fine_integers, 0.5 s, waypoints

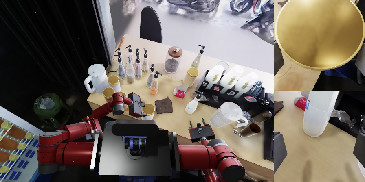R 291 -434 97, 93 1 -37, 13 -95 29, 78. L 348 -42 171, 7 -59 -81, -99 -12 0, 78. Camera -128 -8 1232, 51 1 -86, 3 -100 0
29060,-43431,9651,24318,4082,16571,7785,34791,-4250,17122,19766,-17554,6446,7800

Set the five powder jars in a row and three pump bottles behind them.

29060,-43431,9651,24318,4082,16571,7785,34592,-2588,17194,19778,-17559,6397,7800
